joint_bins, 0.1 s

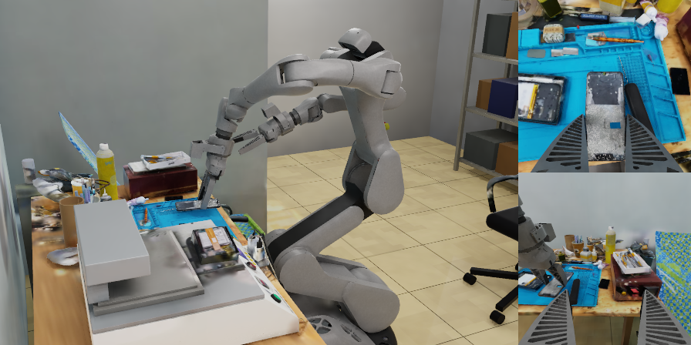R joints -144 4 8 -167 4 -24 7, 356 -252 178, 93 1 -35, 1 -100 0, 119. L joints -32 11 121 -91 -165 11 55, 540 -55 58, 31 -4 -95, -12 -99 0, 67. Camera 952 1694 814, -31 -89 -34, -94 33 0

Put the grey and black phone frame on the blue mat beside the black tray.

128 128 128 128 128 128 128 252 126 132 130 124 133 134 123 131
